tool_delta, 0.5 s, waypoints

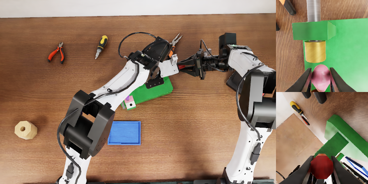R 162 800 416, -90 42 12, 24 70 -67, 22. L 57 805 379, 17 93 31, 30 25 -92, 22. Camera 883, 0 93 36, 100 1 0

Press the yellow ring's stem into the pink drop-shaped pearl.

R522511483497506502486 L505496494501500499486
